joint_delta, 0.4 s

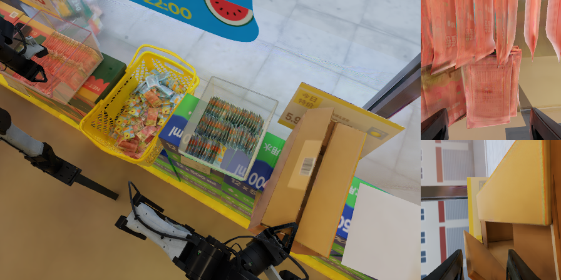R joints -93 69 97 -56 -62 62, 134 -566 564, 86 -46 -22, -21 6 -98, 35. L joints 31 94 103 -93 6 35, 261 448 341, 15 -3 -99, -8 -100 2, 64. Camera 25 -426 1208, 32 17 -93, 46 -89 -1

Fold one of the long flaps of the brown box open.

R541481537470494251518 L493503499504488492499
